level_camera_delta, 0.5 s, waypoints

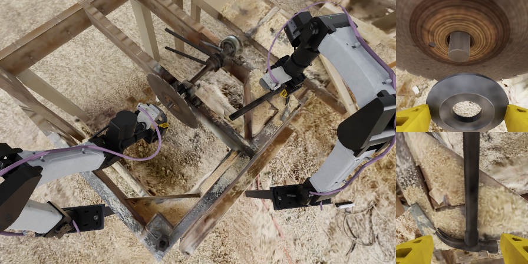R 308 588 352, -8 99 -6, -54 1 84, 58. L -115 682 254, 54 56 63, 76 0 -65, 63. Camera 722, 5 96 29, 100 -5 0

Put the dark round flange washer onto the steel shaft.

R500500500501500500501 L520480526513503489478
